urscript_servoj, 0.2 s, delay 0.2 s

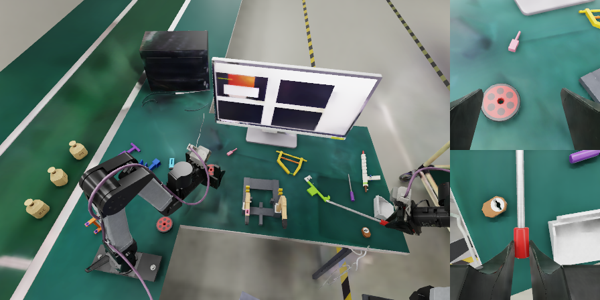R joints -16 90 49 -48 -43 -88, 263 -399 60, 20 65 -73, 95 -30 -1, 16. L joints -31 103 25 67 -6 -6, 366 215 80, 89 -41 -19, -40 -91 8, 87. Camera -141 80 869, 60 11 -79, 18 -98 0
servoj([-0.2742, 1.5742, 0.8610, -0.8400, -0.7557, -1.5356]) # right
rq_move(209) # right
servoj([-0.5415, 1.7979, 0.4297, 1.1711, -0.1106, -0.1063]) # left
rq_move(1) # left

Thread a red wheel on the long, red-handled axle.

servoj([-0.2742, 1.5742, 0.8615, -0.8400, -0.7557, -1.5342]) # right
rq_move(255) # right
servoj([-0.6008, 1.8574, 0.4399, 1.1667, -0.3505, -0.1220]) # left
